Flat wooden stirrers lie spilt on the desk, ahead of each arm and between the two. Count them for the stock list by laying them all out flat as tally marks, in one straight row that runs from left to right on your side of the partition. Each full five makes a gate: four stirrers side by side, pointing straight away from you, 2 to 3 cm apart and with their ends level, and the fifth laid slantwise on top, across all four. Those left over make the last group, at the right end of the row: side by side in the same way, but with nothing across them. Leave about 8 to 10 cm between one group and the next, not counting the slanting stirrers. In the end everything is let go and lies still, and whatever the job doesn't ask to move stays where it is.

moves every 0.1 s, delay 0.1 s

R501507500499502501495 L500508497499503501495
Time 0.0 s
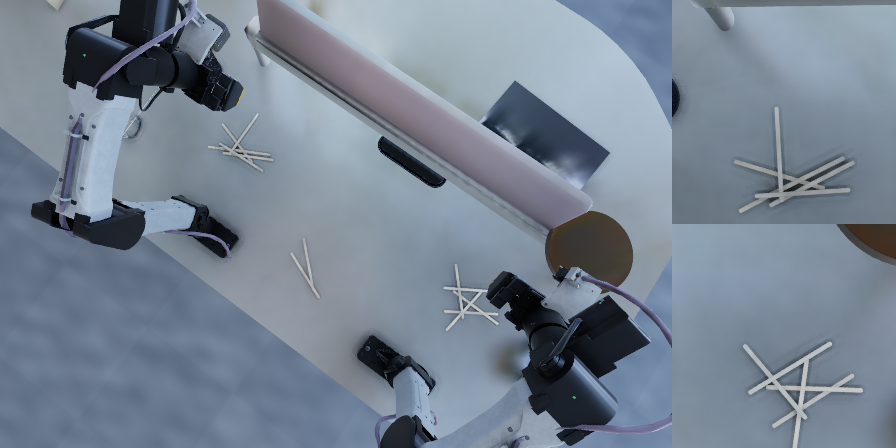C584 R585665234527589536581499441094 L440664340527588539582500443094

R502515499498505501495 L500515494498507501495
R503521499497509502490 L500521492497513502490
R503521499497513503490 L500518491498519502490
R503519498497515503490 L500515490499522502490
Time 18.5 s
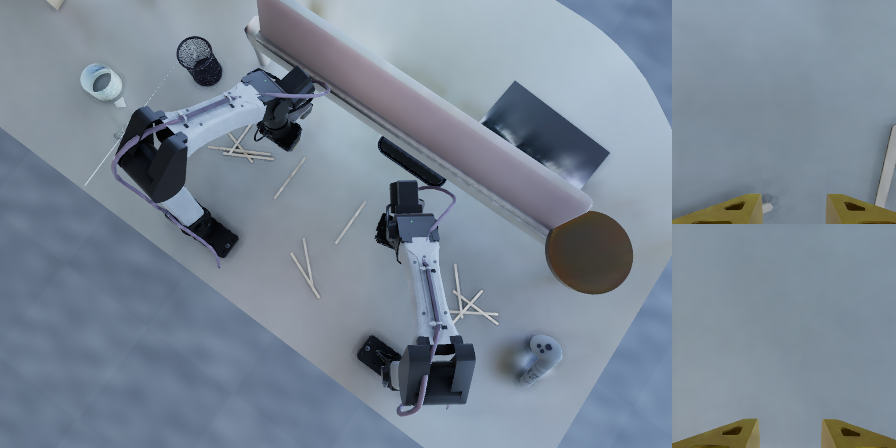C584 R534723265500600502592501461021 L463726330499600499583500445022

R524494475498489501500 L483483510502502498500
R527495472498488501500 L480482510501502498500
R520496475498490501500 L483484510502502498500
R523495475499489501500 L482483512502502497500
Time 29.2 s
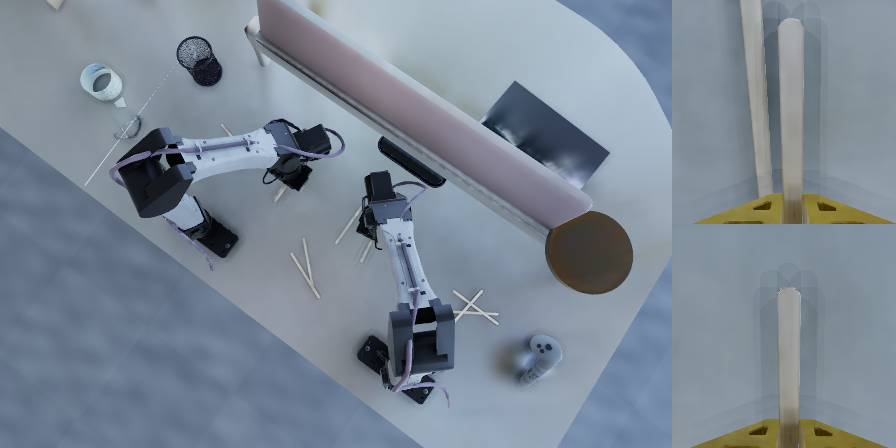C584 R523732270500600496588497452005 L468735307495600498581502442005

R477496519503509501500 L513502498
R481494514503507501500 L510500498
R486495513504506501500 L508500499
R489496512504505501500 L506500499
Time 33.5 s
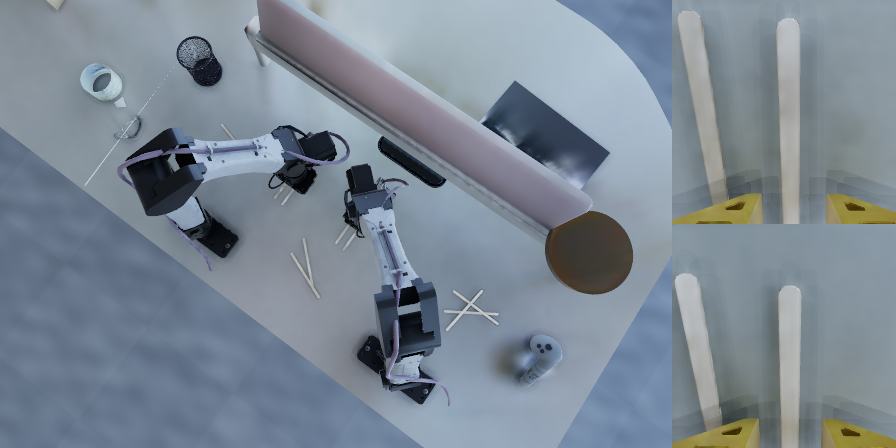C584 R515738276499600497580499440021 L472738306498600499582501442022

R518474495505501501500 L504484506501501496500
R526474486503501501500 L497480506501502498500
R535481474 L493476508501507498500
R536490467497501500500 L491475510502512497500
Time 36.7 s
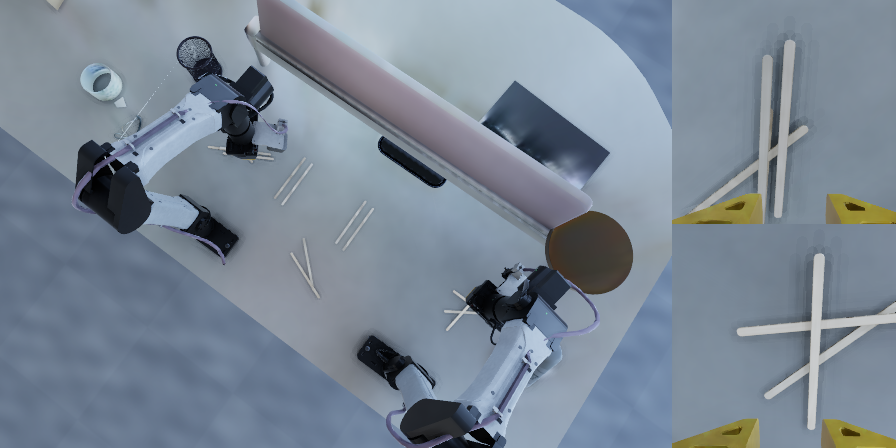C584 R581715226500600500572501431021 L445717323498600498496498400022

R507501492 L493494503501506499500
R508501491 L492494503501507499500
R506502494 L493494503501505499500
R503503495 L495494502501504499500
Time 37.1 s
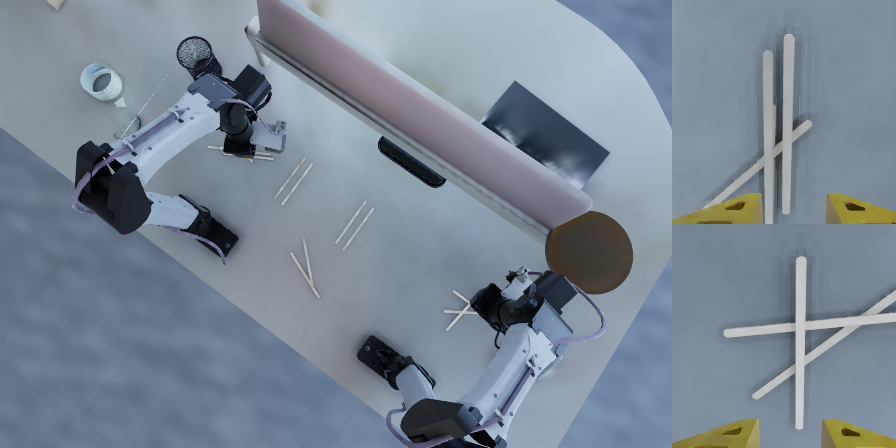C584 R583714225500600501572500430021 L444717324498600498491498400022

R501504496 L496494502
R501504496 L496494502
R501504496 L496495501
R501504496 L497496501
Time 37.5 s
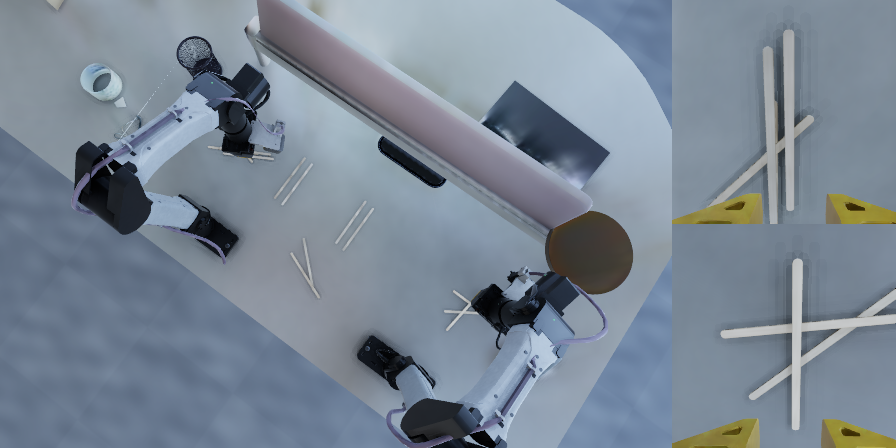C584 R583714224500600501572500431021 L443717324498600498489498401022

R501504497 L498497500
R500504499
R500502499
hold
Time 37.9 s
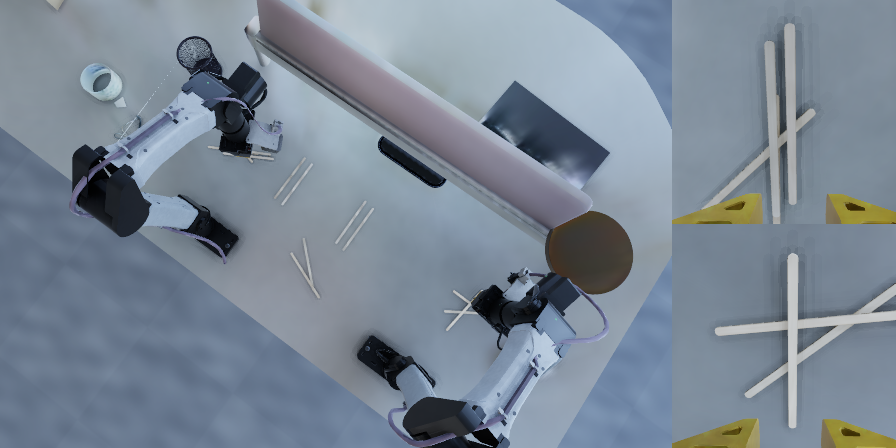C584 R584715224499600500572501431021 L443716324499600499488499401022

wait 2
R504512503 L510509499
R507523505 L520518498
R507533505 L525529496
R502540501498500502500 L526539490497497503500
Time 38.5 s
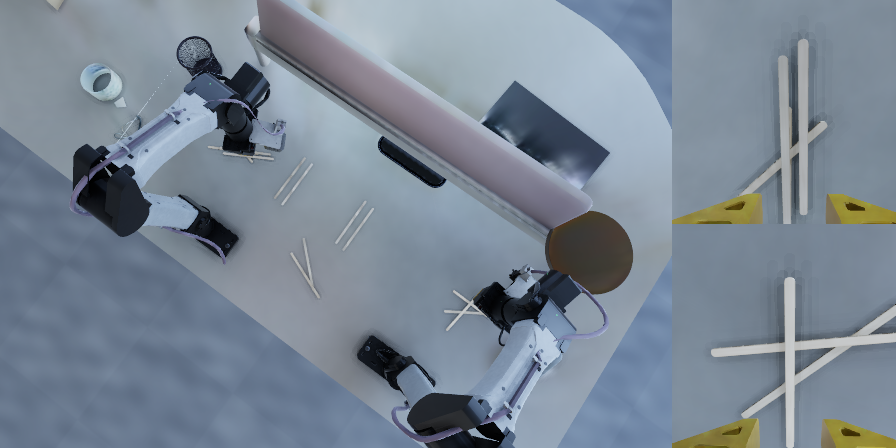C584 R586718226500600501572500431021 L446717326501600502487502401022

R497541497497500503500 L517544487495496504500
R494536495497500503500 L509543486495496504500
R493530494497500503500 L503538488495496504500
R493525494498500502500 L500534488495497504500
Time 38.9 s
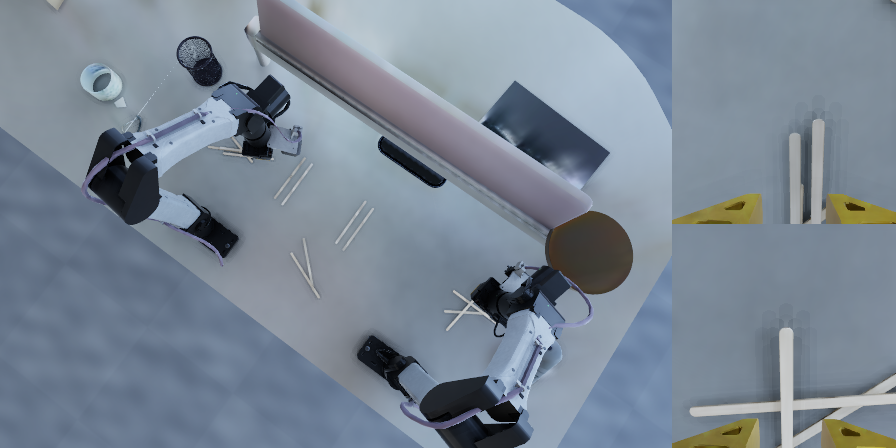C584 R588729227500600501572501431021 L453726326502600503488503401022

R493522494498500502500 L498531488496498504500
R492519493498500502500 L497528487496499504500
R492517493498500502500 L496525487496499504500
R492516493498500502500 L496524489496499504500
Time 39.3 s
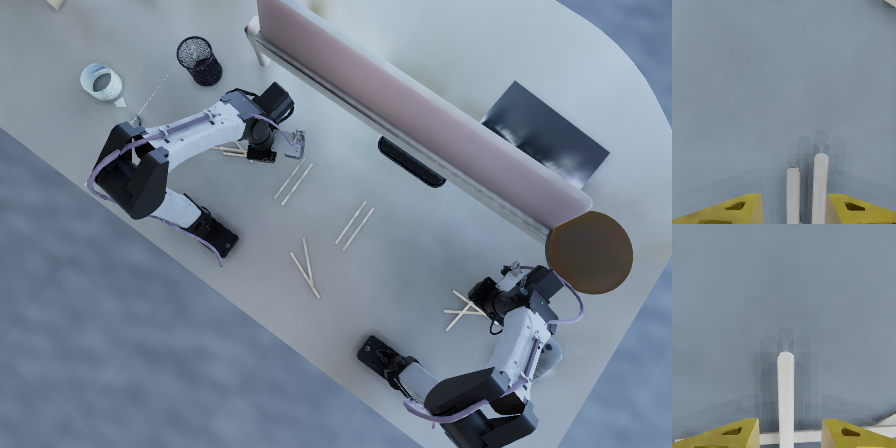C584 R588734228500600501572501431021 L454732325502600502489503401022

R493513493498500502500 L496520489496499504500
R493513493498500502500 L496520488496499504500
R493514494 L496521488496499504500
R492515494498500502500 L495523488496499504500
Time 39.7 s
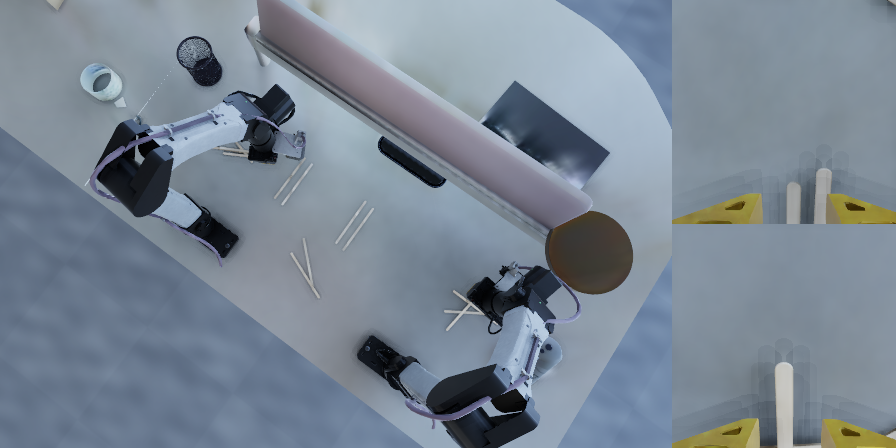C584 R588736228500600501572501431021 L454734325502600503489503401022

R492513493498500502500 L495520488496499504500
R492510493498500502500 L495517488496499504500
R492508494 L495515489496499504500
R493508494 L495514489496499504500
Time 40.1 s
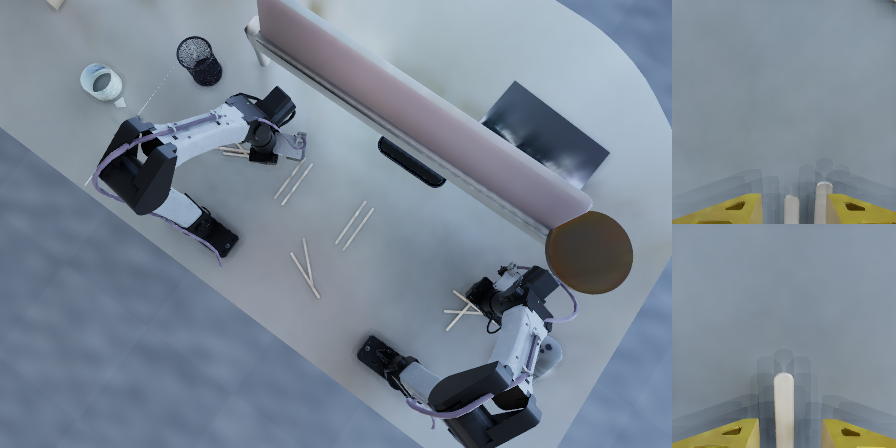C584 R588737227500600501572501431021 L454736325502600502490502401022

R493508494 L495514489496500504500
R492508494 L496514489496500504500
R494506495 L496511491497500503500
R497503497 L498506495
R499501499 L499502498
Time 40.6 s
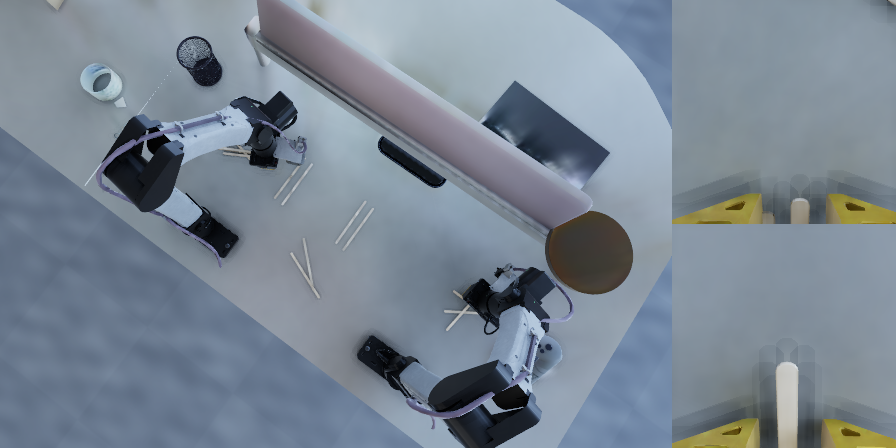C584 R587739226498600499572501431021 L453739323499600499490499401022

L499502498
L499502498
L499502498
L499502498
L499502498
L499502498
L499501498
L499501498
L499501498
R499502499500500500495 L499502498499500500495
R499503499500500500495 L499503498499500500495
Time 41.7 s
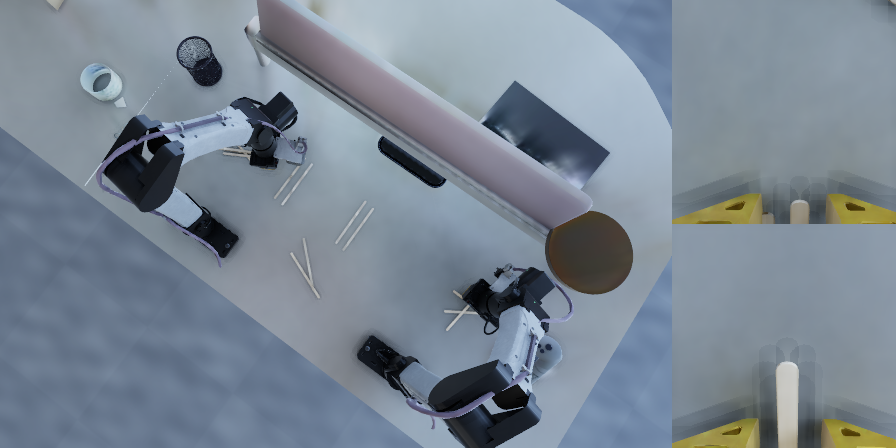C584 R587739226498600499572501431020 L453739323498600500490500401021

R499502500500500501490 L499502498499500500490
R498502500500500501491 L499502496498500500491
R501499502501500500493 L501499497498500499493
R503495504501500499495 L503496498499500498495
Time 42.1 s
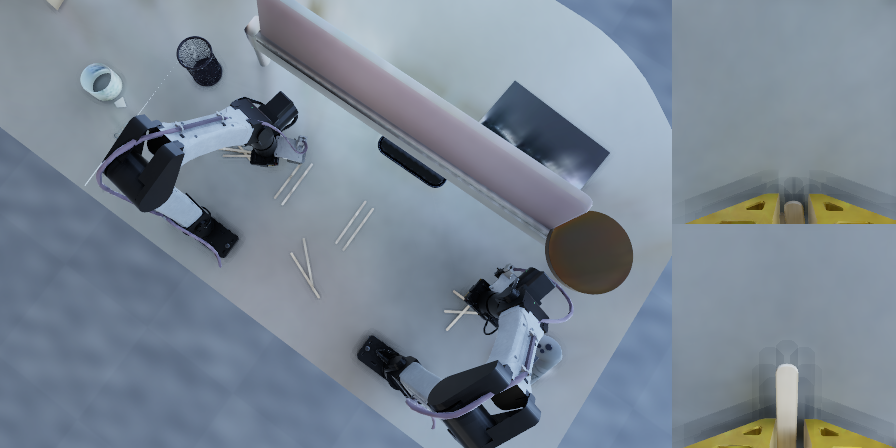C584 R587739226500600499572500431007 L454739324498600502490502401008

R504485505502500499495 L505486500499500497495
R505476506 L506476501500500497495
R503470505502500499500 L503470499499500498500
R505466507502500498500 L505466503501500497500
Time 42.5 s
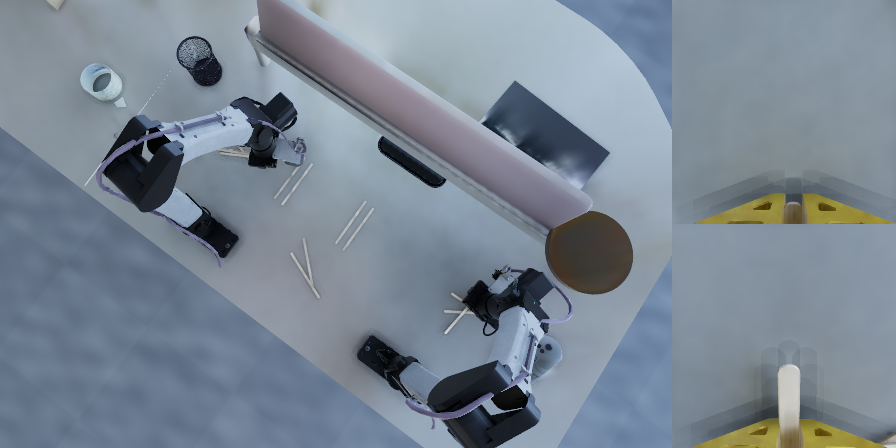C584 R585738224496600496572500431004 L452738322495600498490497401005

R508471508504501497505 L509470507503500495505
R510478510504501496500 L511477510504500494500
R510483510505501496500 L511482510504500494500
R510483510505500496500 L510483510504500495500
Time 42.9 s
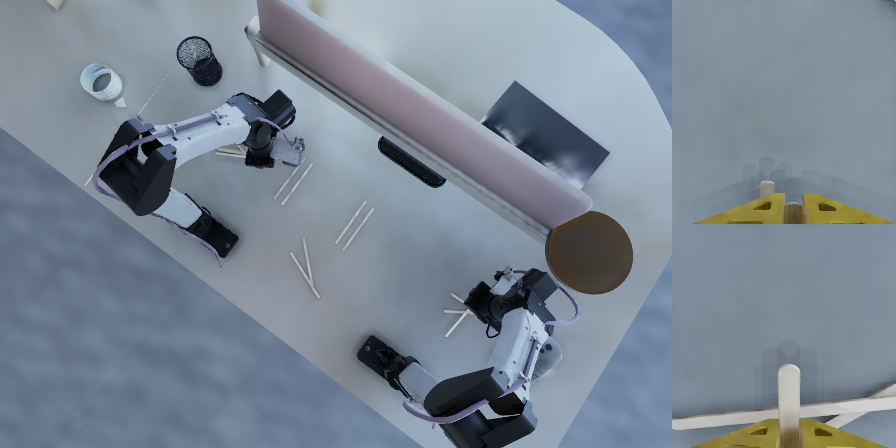C584 R584734224494600495572501431005 L451734320494600495490495401005

R510483510505501496500 L510483510504500495500
R510483511505500496500 L510483510505500495500
R508486509504500496500 L508486509504500495500
R504492506502500498500 L504492505502500497500
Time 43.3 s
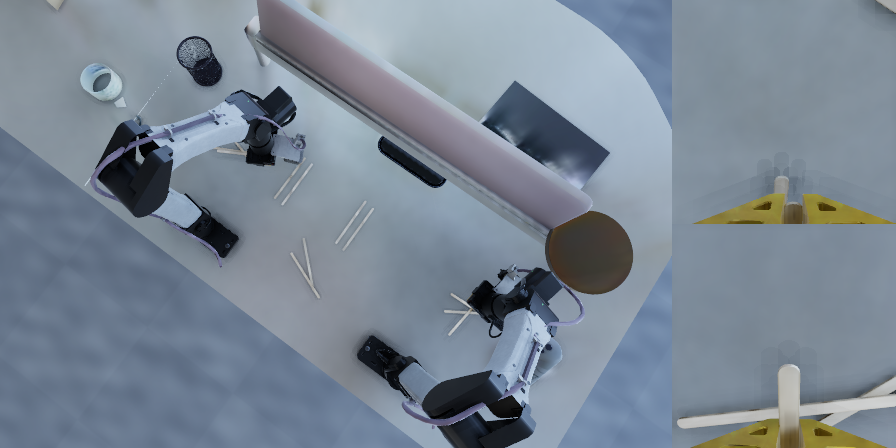C584 R586731225497600498572500431005 L453732322497600498490498401005

R501497502 L501497502
hold
hold
hold
